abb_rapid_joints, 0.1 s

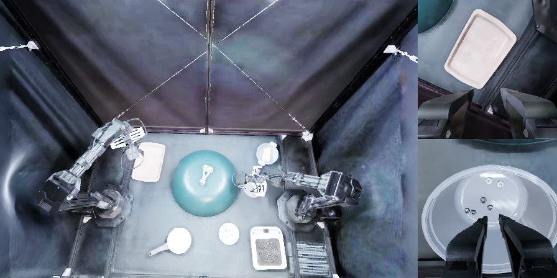R joints -29 -9 49 1 49 -29, 109 -260 34, -1 -1 -100, 100 0 -1, 13. L joints 63 -17 22 0 84 123, 244 350 207, 2 0 -100, -48 88 -1, 35. Camera -213 4 1236, 44 -1 -90, 2 -100 2
T_ROB_R: MoveAbsJ [-29.0,-9.0,49.3,0.9,49.3,-28.8], vmax, fine, tool0;
T_ROB_R: g_MoveTo 12.7;
T_ROB_L: MoveAbsJ [62.7,-17.5,22.1,0.5,83.6,123.3], vmax, fine, tool0;
T_ROB_L: g_MoveTo 35.4;

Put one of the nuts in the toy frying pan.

T_ROB_R: MoveAbsJ [-28.6,-6.3,51.0,1.0,44.9,-28.3], vmax, fine, tool0;
T_ROB_R: g_MoveTo 11.8;
T_ROB_L: g_MoveTo 35.9;
